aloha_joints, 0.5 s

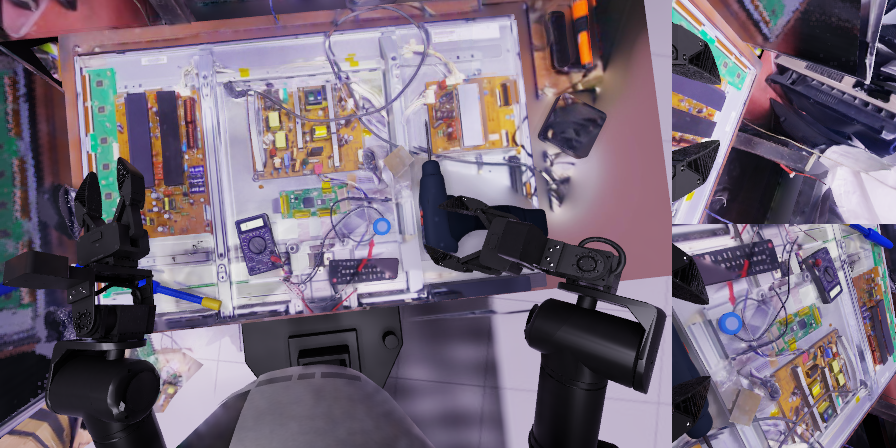R joints 33 -18 -26 -141 21 27 87, 264 -255 131, 31 58 -76, 90 -43 4, 71. L joints 34 1 7 -144 25 30 17, 417 292 199, 94 18 -29, 25 -94 23, 57. Camera 273 -61 760, 2 -2 -100, -11 -99 2
[0.593, 0.009, 0.125, -2.519, 0.431, 0.516, 0.304, 0.61, 0.582, -0.311, -0.459, -2.454, 0.359, 0.466, 1.518, 0.77]

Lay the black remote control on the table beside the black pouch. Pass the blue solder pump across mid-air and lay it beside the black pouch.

[0.807, 0.007, 0.081, -2.577, 0.813, 0.317, 0.819, 0.60, 0.669, -0.456, -0.061, -2.540, 0.574, 0.458, 1.435, 0.76]
